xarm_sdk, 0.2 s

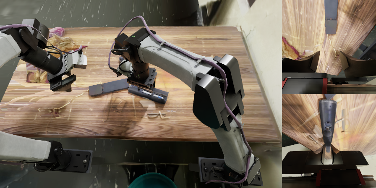R 295 -15 76, -1 -2 -100, 96 -29 0, 21. L 290 316 122, 11 -32 -94, -96 -30 -1, 75. Camera 12 -14 628, 42 6 -91, 6 -100 -4
right.set_servo_cartesian([295.5, -14.9, 75.6, 179.9, 1.4, 73.1])
right.set_gripper_position(202)
left.set_servo_cartesian([290.1, 316.3, 122.2, -179.4, -19.9, -73.0])
left.set_gripper_position(734)

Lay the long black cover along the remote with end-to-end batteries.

right.set_servo_cartesian([297.1, -14.2, 84.5, 180.0, 0.9, 71.5])
right.set_gripper_position(45)
left.set_servo_cartesian([289.6, 314.5, 121.2, -179.8, -20.1, -73.1])
left.set_gripper_position(737)
